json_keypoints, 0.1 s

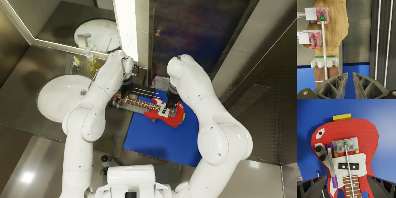R 451 -186 213, 0 0 -100, -90 44 0, 46. L 556 41 126, 5 -6 -100, 95 -29 6, 10. Camera 40 -39 1083, 44 -2 -90, -2 -100 1
{"right": {"points": [451.1, -186.0, 332.7, 480.7, -200.5, 212.8, 421.8, -171.8, 212.7]}, "left": {"points": [550.4, 48.1, 246.0, 570.4, 36.5, 127.3, 541.8, 45.3, 125.4]}}

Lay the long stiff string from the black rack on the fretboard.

{"right": {"points": [451.1, -186.0, 332.8, 481.0, -200.7, 212.8, 421.6, -171.7, 212.7]}, "left": {"points": [568.4, 39.7, 227.2, 593.7, 23.3, 110.1, 564.9, 32.0, 106.6]}}
